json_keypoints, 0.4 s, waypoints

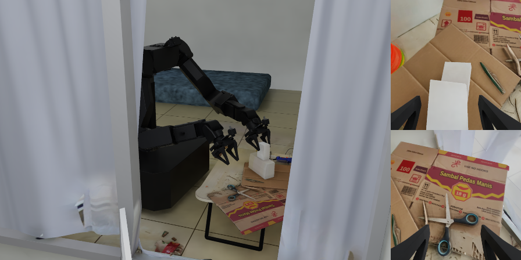R 636 -295 160, 69 -27 -67, -37 -93 0, 57. L 703 -47 139, 59 -37 -72, -53 -85 0, 63. Base. Camera 1122 -1673 827, -40 85 -34, 90 43 0
{"right": {"points": [553.5, -261.9, 240.2, 650.2, -259.0, 159.5, 622.0, -330.3, 159.6]}, "left": {"points": [632.8, -3.0, 225.7, 681.5, -82.2, 139.2, 725.5, -11.5, 139.3]}, "base": [0.0, 0.0, 0.000]}

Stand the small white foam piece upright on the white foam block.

{"right": {"points": [553.1, -262.1, 239.1, 650.9, -258.5, 159.5, 622.0, -331.0, 159.0]}, "left": {"points": [622.7, -4.6, 229.4, 671.2, -84.2, 142.9, 715.6, -12.8, 142.9]}, "base": [0.0, 0.0, 0.001]}
